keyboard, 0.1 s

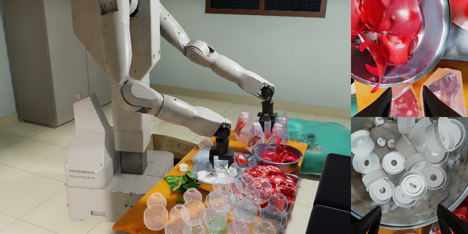R 212 813 1557, 1 98 21, 100 1 -10, 66. L 497 756 1866, 6 99 -8, -94 8 33, 37. Base. Camera 935, 0 34 94, 100 0 0

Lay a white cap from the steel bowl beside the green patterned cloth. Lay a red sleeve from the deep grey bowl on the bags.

R> d2 r2 w4 x1 L> d7 f2 w1 z3
